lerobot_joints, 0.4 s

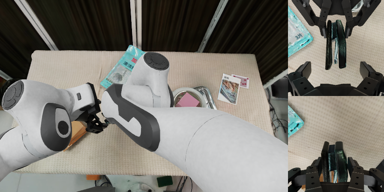R joints 0 5 32 -136 27 140 32, 405 64 161, -13 31 -94, -92 -39 0, 43. L joints -11 -27 2 -164 -37 145 42, 373 142 208, 16 -39 -91, -92 -39 1, 85. Camera 183 -21 892, 37 2 -93, 6 -100 1
{"right_j1.pos": 0.3, "right_j2.pos": 4.9, "right_j3.pos": 31.8, "right_j4.pos": -136.2, "right_j5.pos": 27.5, "right_j6.pos": 140.5, "right_j7.pos": 32.4, "right_grip.pos": 50, "left_j1.pos": -10.7, "left_j2.pos": -26.7, "left_j3.pos": 1.5, "left_j4.pos": -163.9, "left_j5.pos": -36.8, "left_j6.pos": 144.9, "left_j7.pos": 41.7, "left_grip.pos": 99}

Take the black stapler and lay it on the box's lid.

{"right_j1.pos": 0.3, "right_j2.pos": 4.4, "right_j3.pos": 31.7, "right_j4.pos": -136.4, "right_j5.pos": 27.5, "right_j6.pos": 139.9, "right_j7.pos": 32.4, "right_grip.pos": 3, "left_j1.pos": -11.3, "left_j2.pos": -27.8, "left_j3.pos": 2.1, "left_j4.pos": -164.7, "left_j5.pos": -36.8, "left_j6.pos": 145.2, "left_j7.pos": 41.8, "left_grip.pos": 99}
